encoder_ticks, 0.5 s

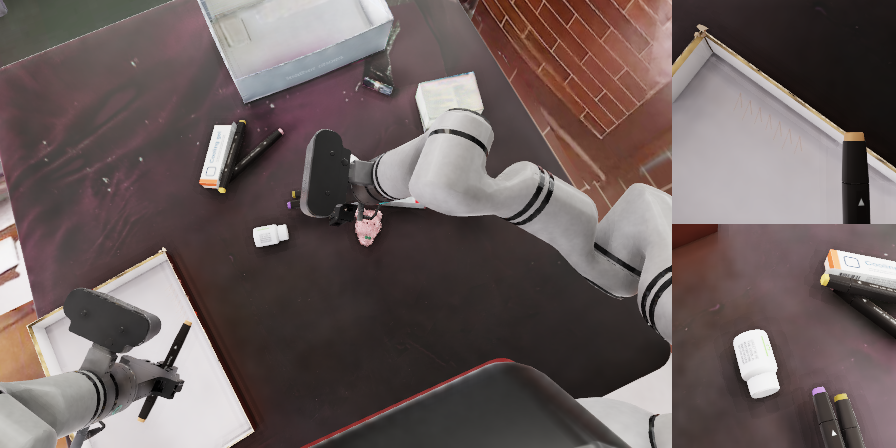R joints 35 112 -107 -95 -148 -85 160, 383 -83 82, 33 25 -91, 86 -48 18, 57. L joints -23 -71 126 117 119 78 -191, 237 249 74, 7 -8 -99, -72 -70 0, 14. Camera 156 1 751, 26 -10 -96, -40 -92 -1
2443,3317,829,969,367,1087,3867,57,1785,1245,3485,3376,3406,2938,-120,14

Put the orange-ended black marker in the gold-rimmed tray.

2642,3358,770,1133,411,1061,3875,53,1852,1217,3531,3289,3467,2859,-59,0
